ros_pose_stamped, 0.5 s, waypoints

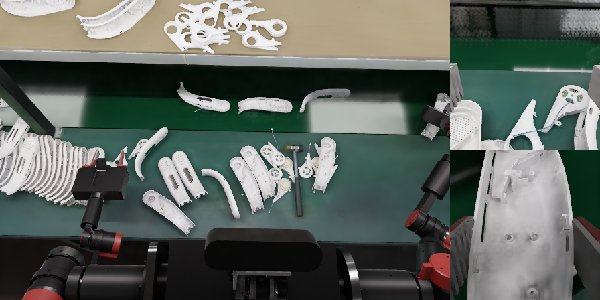R 595 -708 56, 55 -38 -75, -51 -86 5, 48. L 397 407 127, 94 1 -35, 2 -100 2, 70. Camera -23 56 1202, 38 -1 -92, 2 -100 1
right_pose: {position: {x: 0.5946, y: -0.7079, z: 0.0562}, orientation: {x: 0.903, y: -0.240, z: 0.336, w: 0.118}}
right_gripper: {position: 0.0478}
left_pose: {position: {x: 0.3967, y: 0.4071, z: 0.1273}, orientation: {x: 0.822, y: 0.012, z: 0.569, w: 0.002}}
left_gripper: {position: 0.0700}

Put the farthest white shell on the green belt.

right_pose: {position: {x: 0.6335, y: -0.7246, z: 0.0571}, orientation: {x: 0.906, y: -0.249, z: 0.330, w: 0.092}}
right_gripper: {position: 0.0036}
